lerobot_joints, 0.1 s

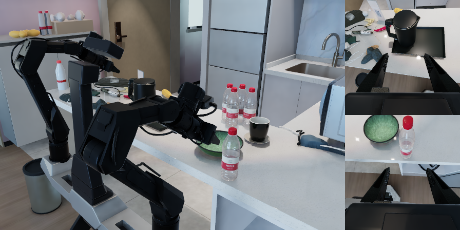R joints 1 47 -42 31 0 1, 183 -323 223, 79 3 -61, 3 -100 -2, 74. L joints -3 73 -67 23 14 1, 315 352 300, 84 20 -51, 14 -98 -15, 75. Camera -481 -826 644, 66 65 -38, 70 -72 0
{"right_j1.pos": 1.2, "right_j2.pos": 46.9, "right_j3.pos": -42.5, "right_j4.pos": 30.5, "right_j5.pos": -0.2, "right_j6.pos": 1.4, "right_grip.pos": 73, "left_j1.pos": -2.8, "left_j2.pos": 72.7, "left_j3.pos": -66.7, "left_j4.pos": 23.1, "left_j5.pos": 13.9, "left_j6.pos": 0.6, "left_grip.pos": 74}

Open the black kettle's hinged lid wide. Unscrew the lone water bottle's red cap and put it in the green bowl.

{"right_j1.pos": 1.7, "right_j2.pos": 53.6, "right_j3.pos": -48.6, "right_j4.pos": 33.5, "right_j5.pos": -1.1, "right_j6.pos": 1.5, "right_grip.pos": 68, "left_j1.pos": -3.0, "left_j2.pos": 82.1, "left_j3.pos": -74.3, "left_j4.pos": 24.2, "left_j5.pos": 15.3, "left_j6.pos": 0.7, "left_grip.pos": 72}
